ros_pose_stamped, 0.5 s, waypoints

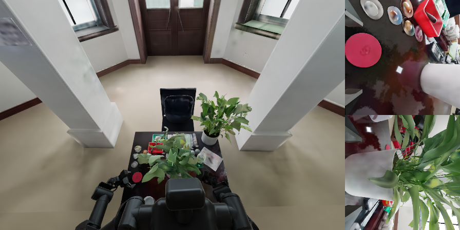R 325 -73 113, 38 92 -10, 92 -38 0, 107. L 304 383 58, 35 -62 -70, -87 -49 0, 107. Camera -48 28 1284, 65 1 -76, -1 -100 -3
right_pose: {position: {x: 0.3245, y: -0.0727, z: 0.1129}, orientation: {x: -0.618, y: -0.412, z: -0.556, w: 0.372}}
right_gripper: {position: 0.1066}
left_pose: {position: {x: 0.3035, y: 0.3831, z: 0.0581}, orientation: {x: 0.798, y: -0.464, z: 0.332, w: 0.194}}
left_gripper: {position: 0.1065}

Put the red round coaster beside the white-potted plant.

right_pose: {position: {x: 0.3362, y: -0.0595, z: 0.1118}, orientation: {x: -0.609, y: -0.427, z: -0.548, w: 0.383}}
left_pose: {position: {x: 0.3197, y: 0.3918, z: 0.0515}, orientation: {x: 0.800, y: -0.461, z: 0.333, w: 0.192}}
left_gripper: {position: 0.1064}
